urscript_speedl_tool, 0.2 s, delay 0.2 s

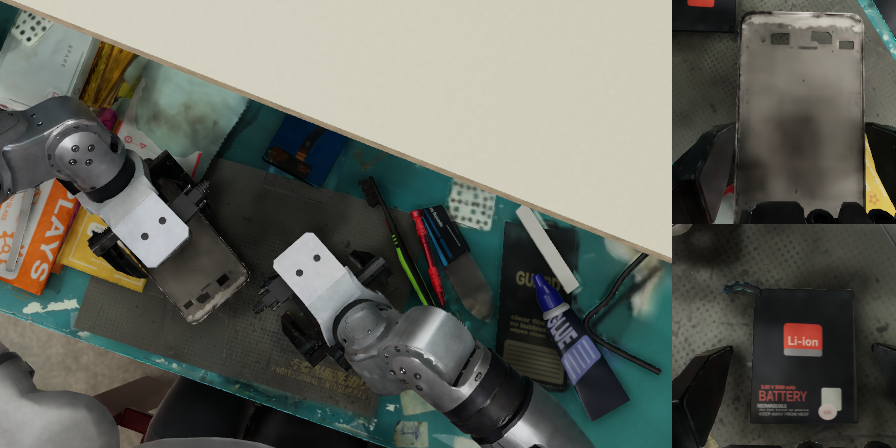R -14 873 71, -32 88 36, 75 -1 67, 80. L -155 834 111, 33 85 -40, -76 -1 -65, 74. Camera 891, 0 99 15, 100 0 0

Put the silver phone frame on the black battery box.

speedl(in_tool([-0.008, 0.042, -0.094, 0.01, 0.11, -0.01]), a=5) # right
rq_move(0) # right
speedl(in_tool([0.000, 0.000, 0.000, 0.00, 0.00, 0.00]), a=5) # left
rq_move(65) # left
